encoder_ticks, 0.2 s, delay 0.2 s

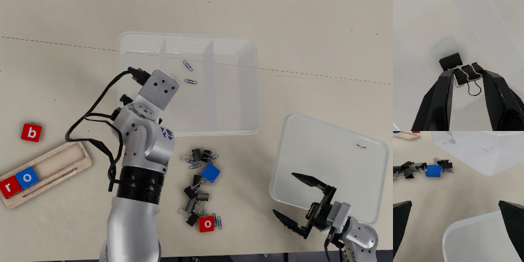R joints -1 -39 -11 -3 28 1 65, 242 -148 56, 51 84 -20, 85 -52 1, 82. L joints -89 33 -63 62 -45 57 -36, 400 137 48, 32 -24 -92, -54 -84 3, 27. Camera 293 208 700, 11 -25 -96, 0 -97 25
2041,1610,1922,2015,2366,2063,2786,82,1033,2427,1335,2754,1540,2697,1637,27

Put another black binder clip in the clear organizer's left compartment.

2041,1610,1922,2015,2366,2063,2786,82,1028,2398,1328,2804,1556,2676,1641,42
